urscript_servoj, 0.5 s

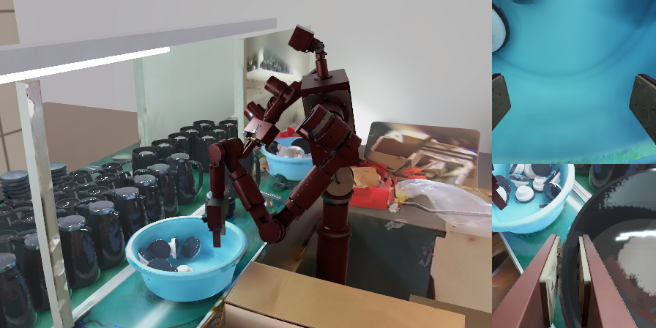R joints -27 116 28 -107 14 110 46, 296 106 309, 53 47 -70, 61 -79 -6, 9. L joints 40 79 -69 -109 -31 140 -36, 329 424 134, -1 2 -100, 1 -100 -2, 74. Camera 63 1705 859, 13 -93 -34, -99 -14 0
servoj([-0.4639, 2.0185, 0.4857, -1.8606, 0.2402, 1.9114, 0.8100]) # right
rq_move(224) # right
servoj([0.7056, 1.3844, -1.2124, -1.9048, -0.5488, 2.4434, -0.6252]) # left
rq_move(0) # left

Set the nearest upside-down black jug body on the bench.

servoj([-0.5560, 1.9931, 0.3377, -1.5751, 0.4197, 1.3800, 0.5000]) # right
rq_move(255) # right
rq_move(3) # left
